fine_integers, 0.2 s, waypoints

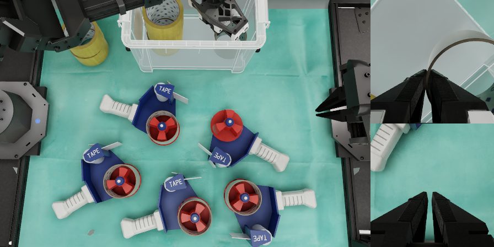R -6 -279 152, -1 50 -87, 100 3 1, 0. L 228 -78 73, 2 -18 -98, -72 -69 11, 2. Camera -133 3 687, 19 1 -98, 1 -100 -1
-604,-27874,15170,-18962,-19558,-5134,0,22839,-7764,7257,27454,-11536,1311,179

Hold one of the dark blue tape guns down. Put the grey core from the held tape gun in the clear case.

-618,-27885,15162,-18961,-19559,-5132,0,22662,-7376,4721,27639,-11596,904,0
